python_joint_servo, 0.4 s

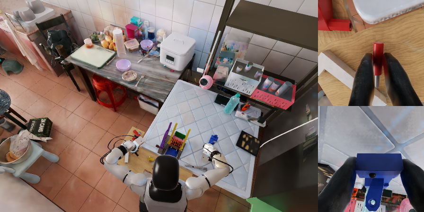R joints -80 -72 97 15 -44 -18 38, 322 -318 56, 37 -32 -87, 44 89 -13, 50. L joints -82 83 -87 -6 -75 51 -14, 274 209 46, 21 -16 -96, -67 -75 -2, 12. Camera -139 36 1199, 57 3 -82, 8 -100 2
right.servo_j([-1.394, -1.264, 1.698, 0.260, -0.759, -0.323, 0.658])
right.gripper.move(0.050)
left.servo_j([-1.427, 1.443, -1.526, -0.101, -1.309, 0.897, -0.241])
left.gripper.move(0.012)

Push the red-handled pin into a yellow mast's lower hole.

right.servo_j([-1.325, -1.341, 1.691, -0.210, -0.787, -0.030, 0.852])
right.gripper.move(0.008)
left.gripper.move(0.000)
